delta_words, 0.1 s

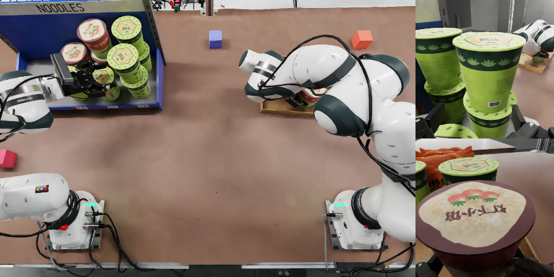R 422 993 561, 85 48 -20, -22 0 -97, 90. L -365 806 551, 83 31 47, 49 2 -87, 89. Camera 1034, -1 94 35, 100 1 0

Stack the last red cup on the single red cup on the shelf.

R right 2 down 1 tipaway 0 L right 1 up 13 near 4 tipaway 1 tipright 1 open 1
